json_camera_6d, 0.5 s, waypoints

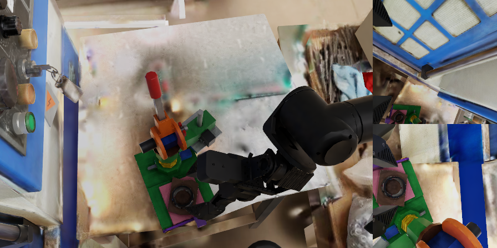R 13 141 956, -58 30 76, 2 -93 38, 66. L -209 256 449, -32 -10 94, 81 -55 21, 108. Camera 1039, 0 -37 -93
{"right": {"position": [0.013, 0.141, 0.956], "rotation": [-0.815, -0.231, -0.531, 0.017, -0.926, 0.376], "gripper": 0.066}, "left": {"position": [-0.209, 0.256, 0.449], "rotation": [-0.493, -0.832, -0.256, 0.810, -0.546, 0.213], "gripper": 0.108}}

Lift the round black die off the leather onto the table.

{"right": {"position": [0.006, 0.147, 0.963], "rotation": [-0.820, -0.240, -0.520, 0.036, -0.928, 0.372], "gripper": 0.066}, "left": {"position": [-0.209, 0.256, 0.449], "rotation": [-0.493, -0.832, -0.256, 0.810, -0.546, 0.213], "gripper": 0.108}}
